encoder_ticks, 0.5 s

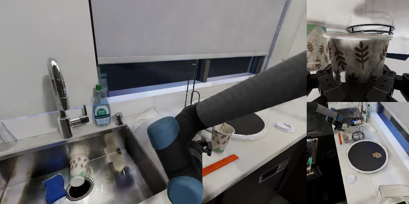R joints -146 -55 97 -8 161 32, 513 222 97, 75 -63 -18, 64 77 1, 69. Camera 129 555 457, 84 -35 -41, -37 -93 3
383,1419,3150,1953,3875,2414,69

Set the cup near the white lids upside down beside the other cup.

384,1426,3153,1952,3874,2414,69
